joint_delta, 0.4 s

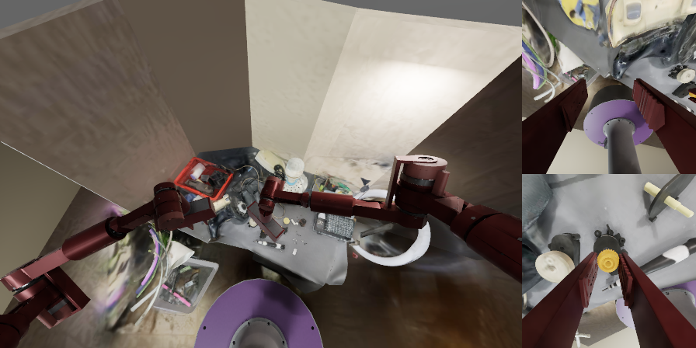R joints -6 94 -7 -62 60 71 119, 468 -23 48, 0 0 -100, -72 -70 0, 21. L joints 26 68 -28 -105 -42 102 -84, 457 236 167, 0 0 -100, 32 -95 0, 49. Base. Camera 263 -2 866, 52 0 -85, 0 -100 1

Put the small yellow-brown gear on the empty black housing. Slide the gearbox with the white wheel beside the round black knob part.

R490502499513494491498496 L500500500500500500500499
